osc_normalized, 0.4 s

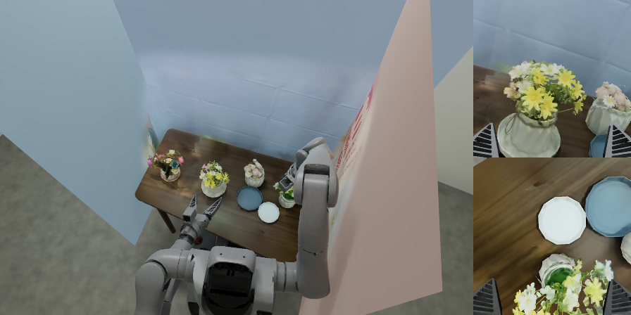R 411 -225 212, 1 2 -100, 73 68 2, 119. L 364 154 148, 92 -20 -32, -12 -96 25, 119. Camera -145 -8 1384, 52 4 -85, 11 -99 2

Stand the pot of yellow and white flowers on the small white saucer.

[0.074, 0.066, 0.038, 0.014, 0.025, -0.029, -0.97, 0.012, -0.141, -0.045, 0.016, -0.020, -0.083, -0.98]
